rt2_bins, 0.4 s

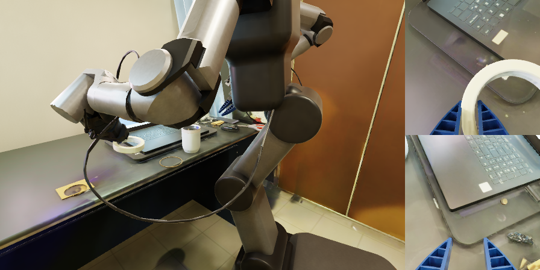R 190 -265 108, 60 45 -66, 71 -69 17, 31. L 391 221 95, 37 -60 -70, -90 -42 -12, 15. Camera -188 720 378, 42 -84 -35, -90 -44 0

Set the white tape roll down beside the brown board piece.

0 105 101 121 134 131 107 175 128 152 119 127 136 142 255
